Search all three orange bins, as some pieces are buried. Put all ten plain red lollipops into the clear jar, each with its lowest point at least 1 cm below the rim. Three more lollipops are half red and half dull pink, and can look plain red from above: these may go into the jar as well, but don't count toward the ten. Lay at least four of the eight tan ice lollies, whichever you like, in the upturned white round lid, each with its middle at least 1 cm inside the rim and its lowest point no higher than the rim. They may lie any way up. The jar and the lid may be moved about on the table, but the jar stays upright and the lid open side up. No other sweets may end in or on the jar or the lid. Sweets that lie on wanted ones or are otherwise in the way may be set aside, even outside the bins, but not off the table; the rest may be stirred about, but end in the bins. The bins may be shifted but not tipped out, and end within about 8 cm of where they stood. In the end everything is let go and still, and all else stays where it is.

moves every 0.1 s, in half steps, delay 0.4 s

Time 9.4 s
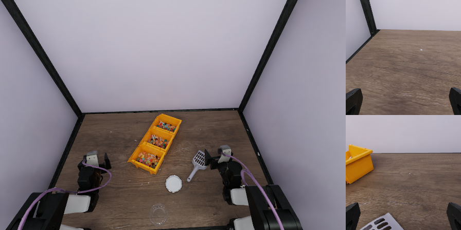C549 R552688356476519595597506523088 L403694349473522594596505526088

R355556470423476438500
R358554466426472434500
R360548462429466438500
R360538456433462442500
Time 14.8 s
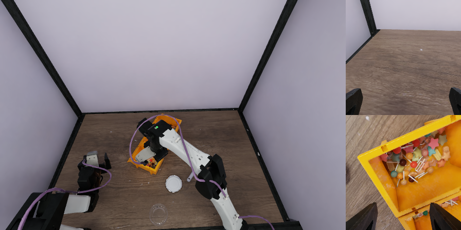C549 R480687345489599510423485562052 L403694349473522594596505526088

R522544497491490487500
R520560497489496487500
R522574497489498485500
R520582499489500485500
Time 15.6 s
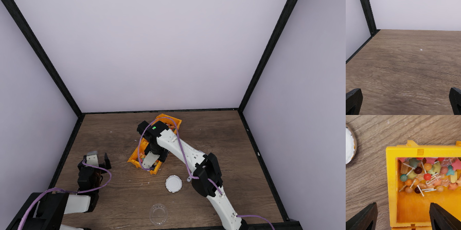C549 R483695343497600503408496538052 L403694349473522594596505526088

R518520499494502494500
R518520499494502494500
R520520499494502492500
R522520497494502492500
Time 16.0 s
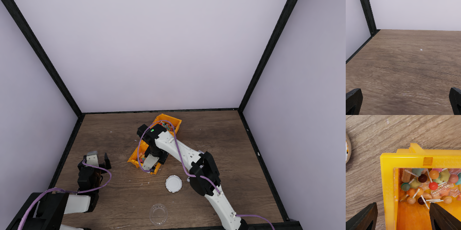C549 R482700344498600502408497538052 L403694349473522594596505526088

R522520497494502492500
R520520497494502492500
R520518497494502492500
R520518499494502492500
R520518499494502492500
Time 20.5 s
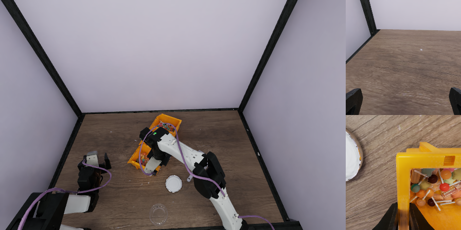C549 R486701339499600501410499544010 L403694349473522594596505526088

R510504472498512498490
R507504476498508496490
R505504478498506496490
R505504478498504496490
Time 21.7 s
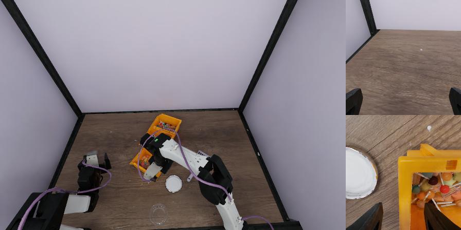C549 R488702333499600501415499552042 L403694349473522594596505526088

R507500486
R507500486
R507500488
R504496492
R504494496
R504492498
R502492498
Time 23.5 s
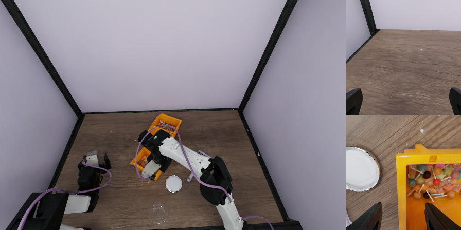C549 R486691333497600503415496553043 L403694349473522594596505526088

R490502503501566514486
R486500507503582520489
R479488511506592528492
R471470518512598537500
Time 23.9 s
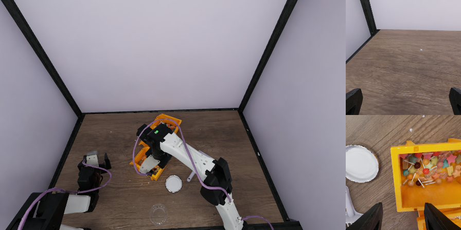C549 R486684333496600504421494560037 L403694349473522594596505526088

R467466520512602541500
R463468520510602543500
R461472522506602544500
R461474524503602546500
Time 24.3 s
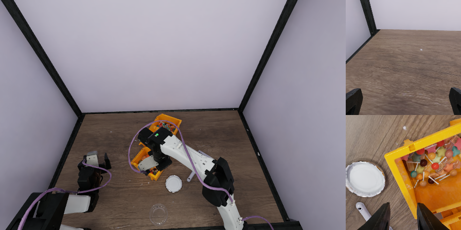C549 R487688332495600505449493586026 L403694349473522594596505526088

R461474524501602548500
R459470524501602552500
R459466524499594552500
R461464524499588550500
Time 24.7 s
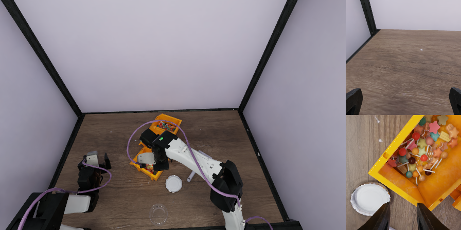C549 R485688332486598512495487599026 L403694349473522594596505526088

R463464526502570544500
R467466524502556538500
R471468520504534528500
R475468519507520522500
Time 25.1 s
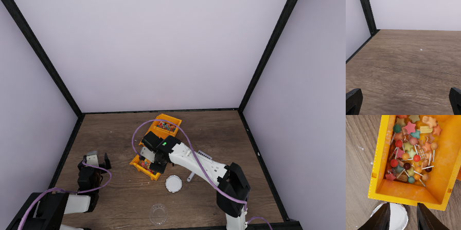C549 R483688333478596518541492591026 L403694349473522594596505526088

R477468515509510519500
R481470513509506515500
R481470511509502515500
R483470513509502513500
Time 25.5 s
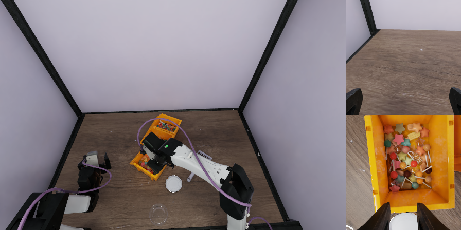C549 R481688334474594522559498581026 L403694349473522594596505526088

R483470513509502513500
R485470513509500513500
R485470513509500513500
R485470513509500513500
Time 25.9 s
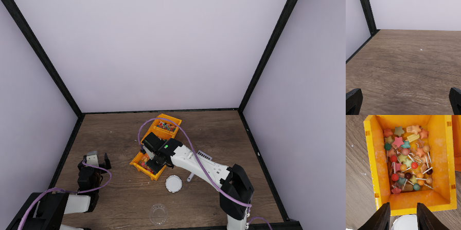C549 R480688334473594522562499579026 L403694349473522594596505526088

R485470513509500513500
R485470513509500513500
R485470513509500513500
R485470513509500513500
R485472511509500511500
R489480509506500508500
R494492506
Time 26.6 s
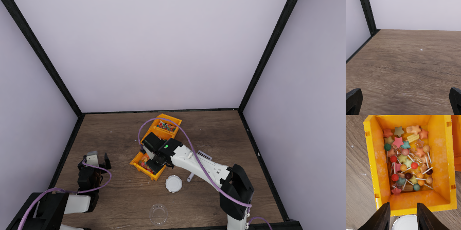C549 R480687334472593523562499578026 L403694349473522594596505526088

R496500504
hold
hold
hold
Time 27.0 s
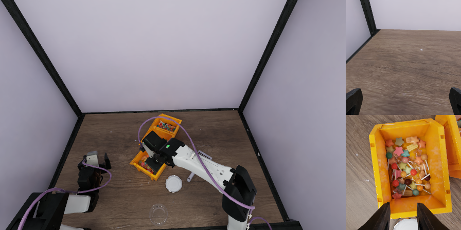C549 R479684335468591526562499578026 L403694349473522594596505526088

R498504504494496498500
R496508504486492495500
R494516506467482488493
R493530510451474479493
R502544506441468475492
R515554489436464470500
R524556465443468473500
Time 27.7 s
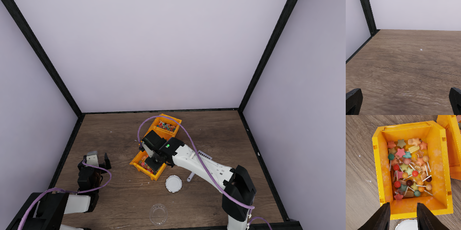C549 R477682336466591523560503580024 L403694349473522594596505526088

R526548457453474475500
R529560450463482478500
R522566457471488480500
R516578467477492483500
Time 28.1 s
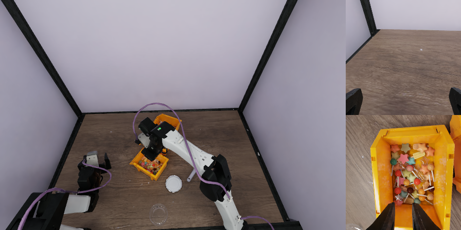C549 R473687343472596499552516584017 L403694349473522594596505526088

R512590471479494483500
R509586474481494485500
R505574480485494487500
R501550484488494491500
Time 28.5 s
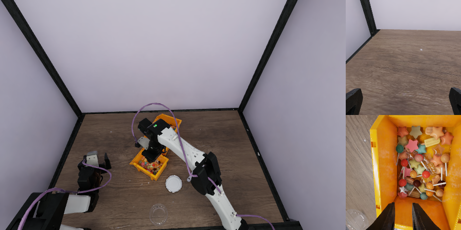C549 R475692339479597487549522584017 L403694349473522594596505526088

R501536484490494493500
R503528482490496493500
R505526482490496493500
R505526482490496493500
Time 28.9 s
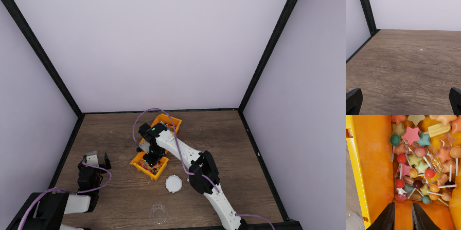C549 R476701338483597483550523583017 L403694349473522594596505526088

R507526482490496493500
R507526482490496493500
R507526482490496493500
R507526482490496493500
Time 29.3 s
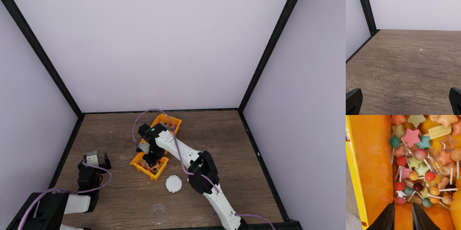C549 R475701338483597483550523583017 L403694349473522594596505526088

R507524482490496493500
R507524480490496493500
R507524480490496493500
R507524480490496493500
R507522480490496493500
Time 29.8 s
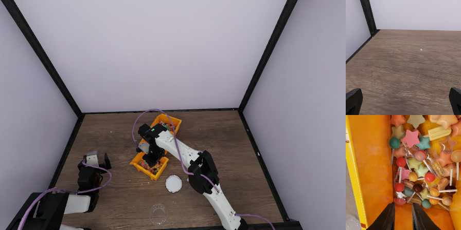C549 R475701338483597483550523584017 L403694349473522594596505526088

R507522482490496493500
R507522480490496493500
R507520480490496493500
R507522480490496493500
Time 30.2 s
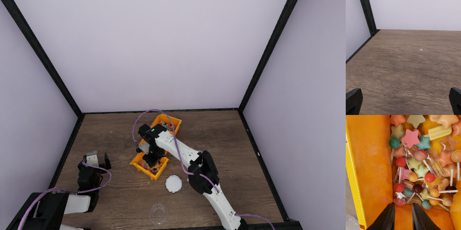C549 R475702338483597483550523584017 L403694349473522594596505526088

R507522480490496493500
R507520480490496493500
R507520480490496493500
R507520480490496493500
R507520480490496493500
R507520480490496493500
R507520482490496493500
R509520484490496493500
R509516488492496494500
R508508492494498496500
R506504494
R506502496
R504502496
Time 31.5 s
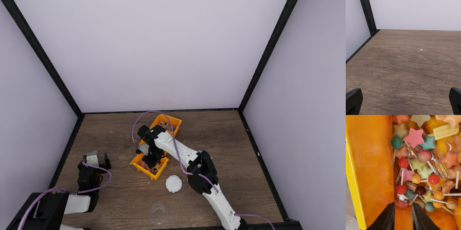C549 R475704337484597481549525583017 L403694349473522594596505526088

R501510490
R499516486
R497522484
R493520486
R488512491
R490506497
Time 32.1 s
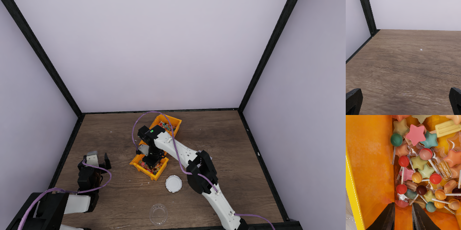C549 R476705336486597479549525583017 L403694349473522594596505526088

R494508500
R496506504
R496504506
R496500504
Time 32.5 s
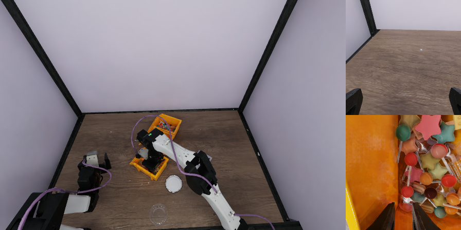C549 R475709333488597478548526584017 L403694349473522594596505526088

R496496504
R498496504
R498494502
R498494502
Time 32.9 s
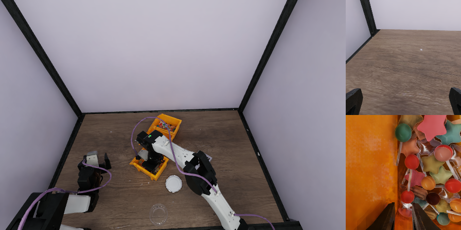C549 R475710333487597478548526584017 L403694349473522594596505526088

R498494502
R498494502
R498494502
R500494502
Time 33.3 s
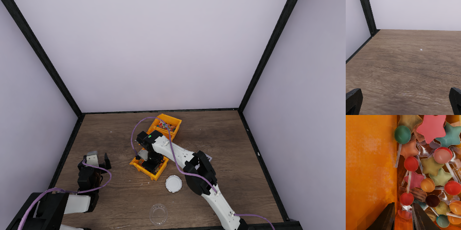C549 R475711333487597478548526584017 L403694349473522594596505526088

R500494502
R500494502
R500492502
R500492502
R498492502
R500492502
R500492502
R500492502
R498492502
R498492502
R500492502
R500492502
R500492502
R498492502
R500492502
R500492502
R500500502
R500508502
R500516502
R498518504500502500500
R498514506
R498514506502502498500
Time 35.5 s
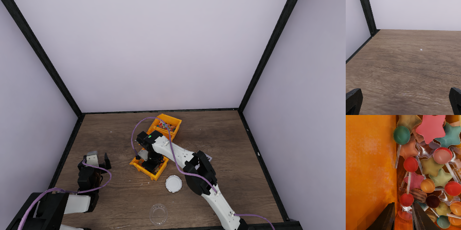C549 R475712333487597478549526583017 L403694349473522594596505526088

R500516504500502496505
R504520502500502494505
R504520502
R504520502
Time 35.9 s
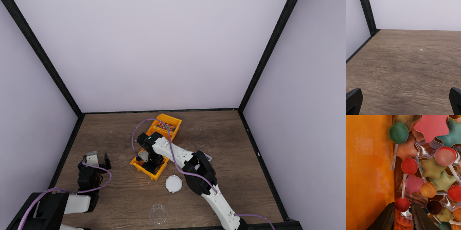C549 R475713333487597478549526583017 L403694349473522594596505526088

R504520502
R504518502
R504518502
R504518502
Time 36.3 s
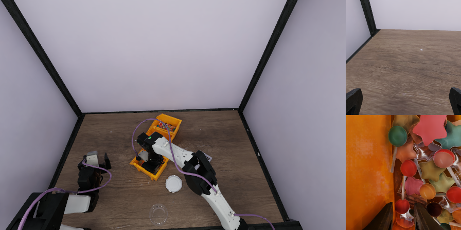C549 R475714333487597478550526583021 L403694349473522594596505526088

R504516502
R504512504
R504512504
R504512502
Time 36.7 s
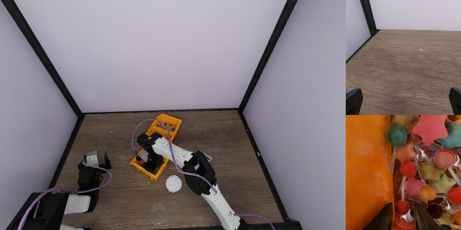C549 R475714333487597478550526583021 L403694349473522594596505526088

R504512502500500496495
R504512502500500496495
R504512502500500498494
R504510502500500498494
R504510502500500498494
R504510502500500496495
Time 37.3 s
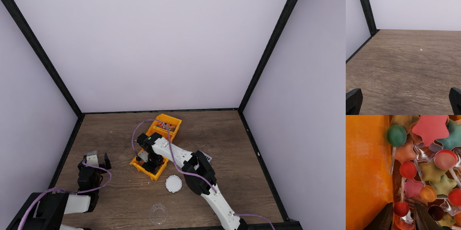C549 R475714333487597477550526583018 L403694349473522594596505526088

R504510502500500496495
R504510502500500496495
R504510502500500496507
R504510502
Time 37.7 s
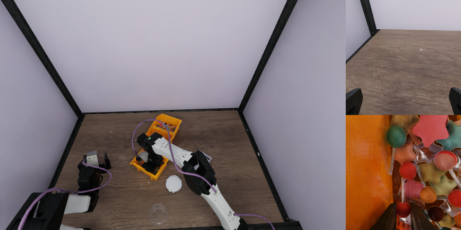C549 R474715333487597478550526583013 L403694349473522594596505526088

R504510502
R504510502
R504510502
R504510500
